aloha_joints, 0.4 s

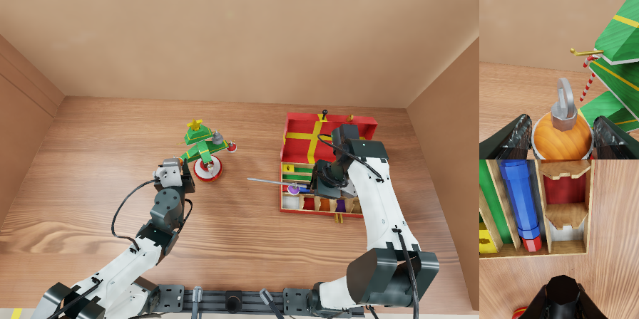R joints -1 98 87 -78 -11 95, 313 -233 166, 3 22 -98, -99 12 0, 17. L joints -23 73 22 40 -28 -8, 364 181 208, 98 10 -15, 11 -99 2, 37. Camera 54 -19 862, 45 2 -89, 3 -100 -1
[-0.407, 1.268, 0.386, 0.701, -0.485, -0.136, 0.39, -0.025, 1.707, 1.516, -1.363, -0.194, 1.650, 0.18]

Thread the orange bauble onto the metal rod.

[-0.838, 1.298, 0.185, 0.909, -0.651, -0.173, 0.37, -0.025, 1.707, 1.516, -1.363, -0.194, 1.650, 0.00]
